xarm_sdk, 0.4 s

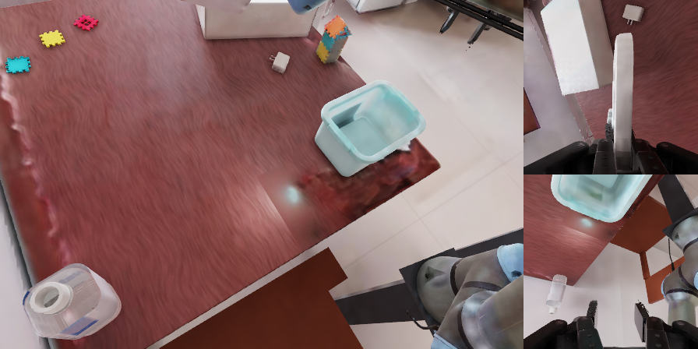R 391 335 401, -50 58 -64, -77 -64 1, 42. L 654 678 364, 62 -5 -78, -74 32 -60, 13. Camera 105 848 686, 38 -30 -88, -34 -93 17
right.set_servo_cartesian([391.5, 335.3, 401.5, 179.3, 50.1, -50.5])
right.set_gripper_position(409)
left.set_servo_cartesian([653.6, 678.3, 363.9, -142.6, 9.0, -106.4])
left.set_gripper_position(128)

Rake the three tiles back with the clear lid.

right.set_servo_cartesian([391.3, 335.2, 401.5, 179.3, 50.1, -50.5])
right.set_gripper_position(405)
left.set_servo_cartesian([806.2, 819.3, 279.8, -131.8, 10.5, -80.4])
left.set_gripper_position(0)
